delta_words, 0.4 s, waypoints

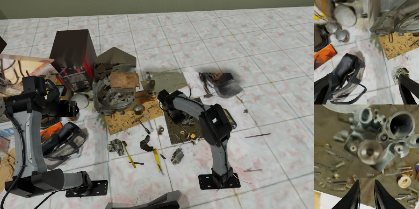R 101 879 495, 21 97 13, 54 0 -84, 23. L -419 630 406, -1 89 46, 100 0 2, 98. Camera 929, -2 82 57, 100 2 0

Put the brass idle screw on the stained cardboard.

R right 2 down 35 near 6 tipnear 1 tipleft 1 open 1 L right 0
